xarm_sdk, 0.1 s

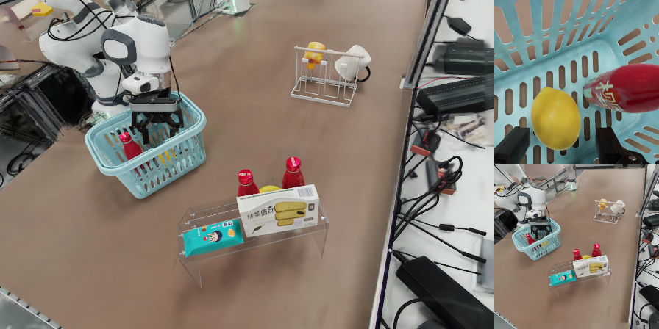R 286 -138 89, -6 -33 -94, -82 -52 24, 64. Camera 876 -620 727, -33 57 -75, 91 39 -11
arm.set_servo_cartesian([286.3, -138.4, 88.7, 165.8, -13.9, -54.4])
arm.set_gripper_position(850)

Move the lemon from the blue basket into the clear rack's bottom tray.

arm.set_servo_cartesian([293.6, -137.3, 80.8, 165.4, -13.1, -54.2])
